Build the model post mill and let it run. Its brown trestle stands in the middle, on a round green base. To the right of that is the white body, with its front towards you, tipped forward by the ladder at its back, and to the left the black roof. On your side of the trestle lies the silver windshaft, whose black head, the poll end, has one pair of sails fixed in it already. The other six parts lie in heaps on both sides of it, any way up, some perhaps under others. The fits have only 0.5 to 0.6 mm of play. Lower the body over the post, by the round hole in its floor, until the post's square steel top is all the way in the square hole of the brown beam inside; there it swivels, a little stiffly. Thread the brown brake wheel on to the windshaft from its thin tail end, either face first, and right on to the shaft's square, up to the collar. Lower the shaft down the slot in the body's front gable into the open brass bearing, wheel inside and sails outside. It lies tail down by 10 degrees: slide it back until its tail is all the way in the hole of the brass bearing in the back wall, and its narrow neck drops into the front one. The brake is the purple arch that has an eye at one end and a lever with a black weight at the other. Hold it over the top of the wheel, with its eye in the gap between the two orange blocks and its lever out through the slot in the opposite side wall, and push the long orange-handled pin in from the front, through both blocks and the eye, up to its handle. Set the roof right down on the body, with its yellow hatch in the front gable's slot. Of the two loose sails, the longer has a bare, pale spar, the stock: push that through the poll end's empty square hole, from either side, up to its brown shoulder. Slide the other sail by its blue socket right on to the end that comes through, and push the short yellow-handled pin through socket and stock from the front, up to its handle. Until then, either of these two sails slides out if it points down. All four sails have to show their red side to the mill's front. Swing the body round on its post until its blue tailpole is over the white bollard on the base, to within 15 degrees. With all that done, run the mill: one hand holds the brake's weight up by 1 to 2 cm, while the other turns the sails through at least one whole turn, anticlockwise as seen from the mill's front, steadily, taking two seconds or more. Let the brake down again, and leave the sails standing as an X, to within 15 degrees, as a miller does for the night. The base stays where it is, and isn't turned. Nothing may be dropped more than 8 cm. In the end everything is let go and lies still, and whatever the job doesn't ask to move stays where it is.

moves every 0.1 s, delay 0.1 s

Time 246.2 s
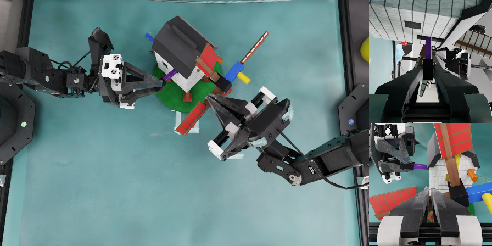C578 R506653297429517569570500572000 L484656304600496498496401516012

R501507496
R502507496
R502507496
R502507497
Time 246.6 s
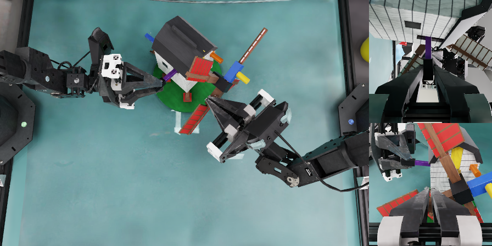C578 R506655297429517569570501572000 L484656304600496498496401516012

R503507497
R503505498
R504504498
R503502498
